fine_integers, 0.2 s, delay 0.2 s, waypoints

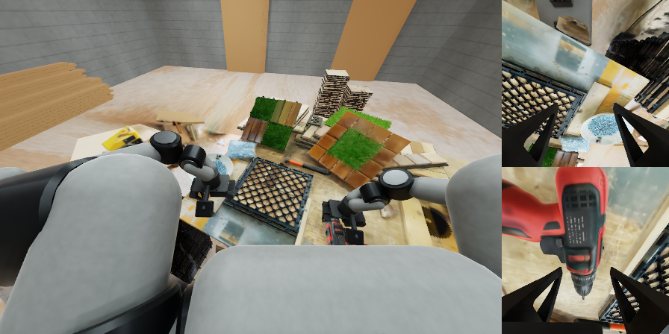R 307 -256 52, 0 2 -100, 18 98 2, 79. L 346 179 148, 0 0 -100, 2 100 0, 89. Base. Camera 68 62 597, 69 0 -72, 0 -100 0
30719,-25553,5164,-2779,-31264,-315,7891,34617,17866,14804,277,31406,-46,8931,0,0,0

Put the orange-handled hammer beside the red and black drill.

32416,-25742,9681,-4464,-30887,-779,7880,34616,17864,14805,277,31406,-47,8931,-10,13,-4
